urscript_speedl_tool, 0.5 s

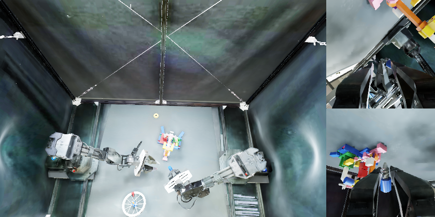R 82 1153 152, -21 83 52, -83 13 -54, 11. L -6 1153 181, 89 46 -3, 35 -63 69, 28. Camera 1269, 2 90 43, 100 -3 0

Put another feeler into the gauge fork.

speedl(in_tool([-0.012, 0.011, 0.041, 0.22, -0.04, -0.64]), a=5) # right
rq_move(255) # right
speedl(in_tool([0.000, 0.000, 0.000, 0.00, 0.00, 0.00]), a=5) # left
rq_move(132) # left
